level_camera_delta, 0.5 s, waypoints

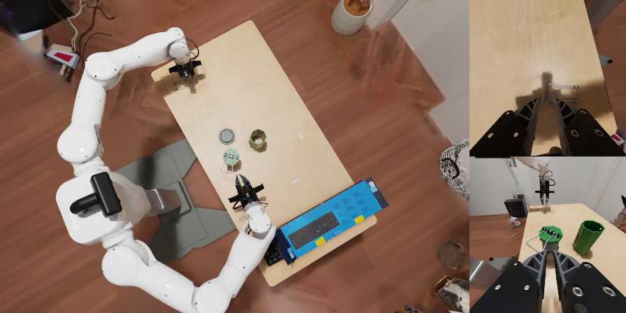R 20 1238 83, -32 53 78, 92 -2 39, 11. L -219 1345 570, 5 98 -18, -96 0 -26, 21. Camera 1407, 0 99 14, 100 0 0

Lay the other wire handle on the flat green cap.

R502499498503505503499 L497548504503497501499
